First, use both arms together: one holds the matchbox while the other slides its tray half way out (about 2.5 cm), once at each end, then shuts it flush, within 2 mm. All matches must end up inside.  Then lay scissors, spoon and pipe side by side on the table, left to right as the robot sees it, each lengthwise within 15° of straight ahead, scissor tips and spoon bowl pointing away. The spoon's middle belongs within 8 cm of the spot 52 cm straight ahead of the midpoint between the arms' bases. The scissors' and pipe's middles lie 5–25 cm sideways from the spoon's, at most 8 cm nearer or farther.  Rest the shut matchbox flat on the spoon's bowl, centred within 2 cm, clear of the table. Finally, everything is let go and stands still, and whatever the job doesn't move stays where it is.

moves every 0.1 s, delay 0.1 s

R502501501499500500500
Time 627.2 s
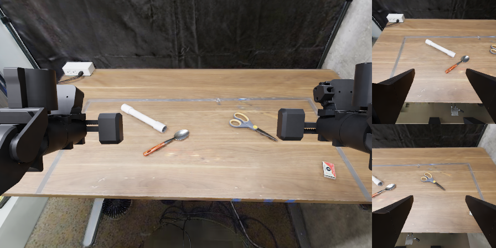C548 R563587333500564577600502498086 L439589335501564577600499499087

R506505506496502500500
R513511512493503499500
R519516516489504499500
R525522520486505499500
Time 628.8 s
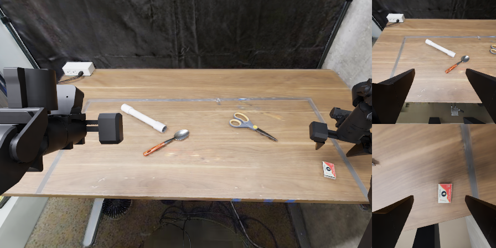C548 R612642345499600500594501467086 L439589335501564577600499499086

R510516495495502503500
R504506498
hold
hold
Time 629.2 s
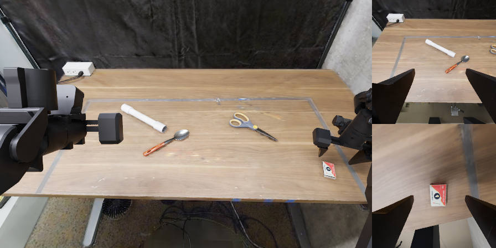C548 R615646343496600495594502465086 L439589335501564577600499499086

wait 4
R499506498500499500494 L500500500500500500494
R499512496500499500494 L500500500500500500494
R500510496500499500492 L500500500500500500488
R499509496500499500488 L500500500500488484488
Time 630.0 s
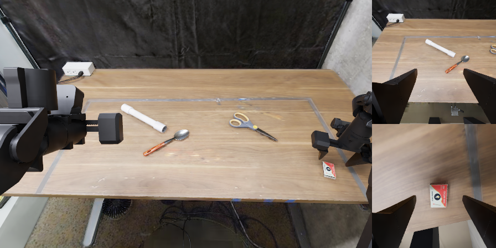C548 R614650342496600495594502467077 L439589335501564577600499499073

R498510495500499500494 L500500500499476470488
R498510496500499500496 L500500500499478472488
R500509496500499500489 L500499500500479474488
R500509497500499500493 L500500500499477472488
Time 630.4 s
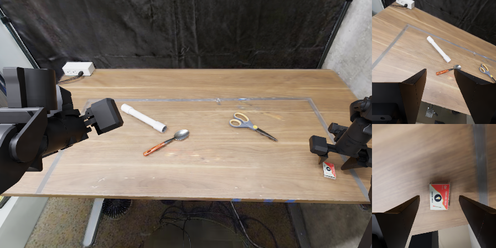C548 R614653340496600496595502468055 L438589335501564576590467527052

R499509498 L500500500499477472488
R499508499 L500499500500478472488
R500507499 L500500500500478472488
R500508499 L500500500500477471488
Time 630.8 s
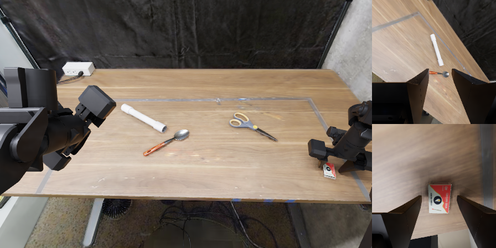C548 R614656340496600496595502468059 L438589335500565576561440551027

R500505500 L500499499500486483500
R500502500 L500499499499482477496
L500499500499473465488
R500501500500500500494 L500499500500479473500
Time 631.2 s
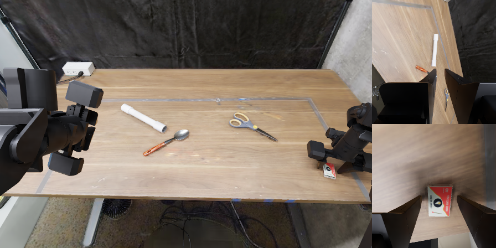C548 R614657340496600496595502468059 L437589334500565576511425565015

R500500500500500500494 L499500500500492491500
R499501499500500500488
R500501500500500500494
R500501499500500500488
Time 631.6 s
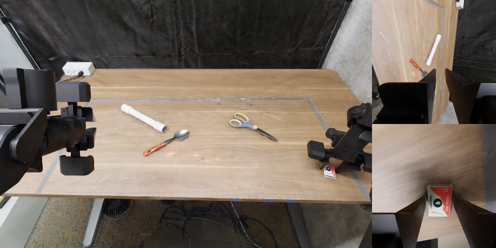C548 R614657340497600496595502468042 L437590334500565576501424565015

R500500499500500500488
R500500500500500500488
R500501500500500500488
R500500500500500500488
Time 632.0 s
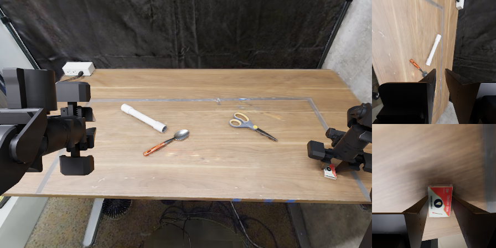C548 R614657340497600496595502468033 L437590334500565576501424565015

R499501499499500500488
R500500500500500500494
R500500499500500500494
R500498499500500500494
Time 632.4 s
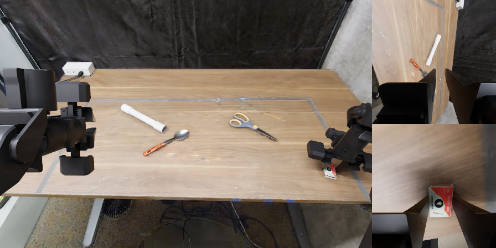C548 R614657340497600496595502468032 L437590334500565576501424565015

R500495500500500500504
R500495500
R500494500
R500495500
